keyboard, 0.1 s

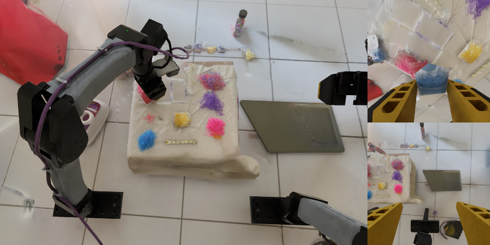R 359 422 212, -2 89 45, 100 3 -1, 93. L -104 635 327, 7 100 4, 57 -1 -82, 46. Camera 962, 0 95 31, 100 0 0

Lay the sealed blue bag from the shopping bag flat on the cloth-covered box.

L> d15 f1 w1 q1 x45
